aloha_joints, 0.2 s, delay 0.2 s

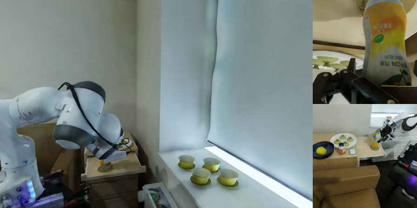R joints -85 77 53 -142 -62 171 -58, 468 117 102, 28 74 -61, -93 36 0, 85. Camera -204 -847 558, 77 62 -13, 62 -78 -1
[-1.486, 1.340, 0.930, -2.485, -1.089, 2.977, -1.012, 1.00]

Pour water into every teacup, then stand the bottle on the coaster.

[-1.679, 1.332, 1.034, -2.567, -1.044, 2.850, -1.058, 1.00]
